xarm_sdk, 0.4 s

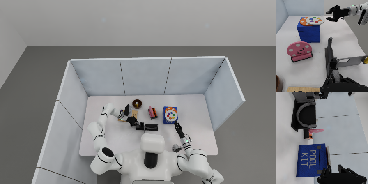R 371 -235 132, 95 31 -5, 7 -4 100, 25. L 386 86 88, -2 -66 -75, -100 3 0, 16. Camera -181 45 1381, 57 3 -82, 2 -100 -2
right.set_servo_cartesian([370.7, -234.7, 132.3, 92.9, -3.5, 107.7])
right.set_gripper_position(338)
left.set_servo_cartesian([386.1, 85.8, 88.0, 180.0, -41.0, -91.9])
left.set_gripper_position(219)

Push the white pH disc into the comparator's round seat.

right.set_servo_cartesian([372.2, -232.4, 122.9, 90.6, -0.9, 106.8])
right.set_gripper_position(352)
left.set_gripper_position(0)
